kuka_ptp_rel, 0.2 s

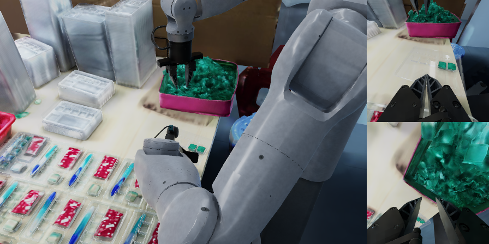R joints -21 -46 3 -81 173 15 -78, 420 -173 95, -13 10 -99, -61 -80 -1, 30. L joints 71 -38 -27 -100 -29 13 -22, 327 37 20, 26 -72 -64, -94 -34 0, 0. Camera -28 677 759, 35 -68 -65, -88 -47 2

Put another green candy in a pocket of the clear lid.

R: PTP_REL {A1 -1.38, A2 -0.13, A3 2.14, A4 0.95, A5 -0.75, A6 0.78, A7 -0.99}
R: GRIP(31.5)
L: GRIP(0.1)
